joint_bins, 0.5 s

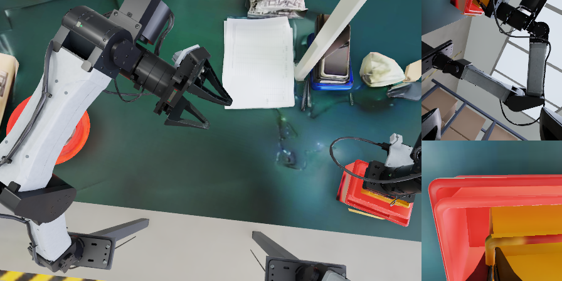R joints -25 93 65 -60 3 -10, 257 -440 88, 1 -7 -100, -25 -97 7, 3. L joints -26 126 138 -87 70 -42, 323 -26 320, -34 -88 -33, 30 -44 85, 77. Camera 176 -39 750, 21 2 -98, 11 -99 0

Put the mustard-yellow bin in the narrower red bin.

128 132 120 139 128 129 0 128 128 128 128 128 128 202
